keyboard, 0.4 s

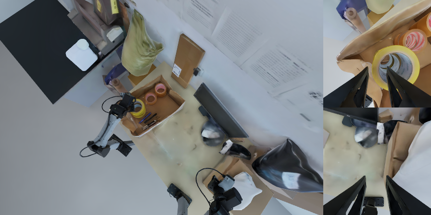R 331 929 -244, 28 88 39, 81 1 -59, 43. L -243 1020 233, -3 93 35, 100 0 8, 41. Camera 1235, 0 98 21, 100 0 0

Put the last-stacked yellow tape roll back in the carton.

L> a4 f29 w4
